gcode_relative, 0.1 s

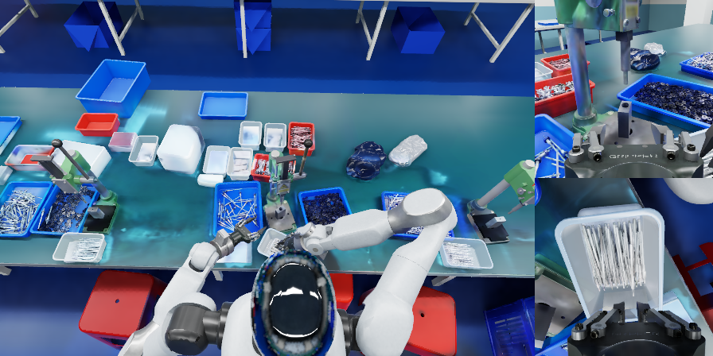R 364 10 104, 23 45 -86, -87 49 3, 15. L 444 89 153, 68 -64 -36, -68 -73 0, 60. Camera -101 36 1273, 57 3 -82, 5 -100 1

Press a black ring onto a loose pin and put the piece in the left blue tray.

T1 G91 G1 X-0.8 Y0.2 Z-0.7 A-0.3 B0.0 C0.4 S14.3
T2 G91 G1 X0.0 Y0.0 Z0.0 A0.0 B0.0 C0.0 S59.6
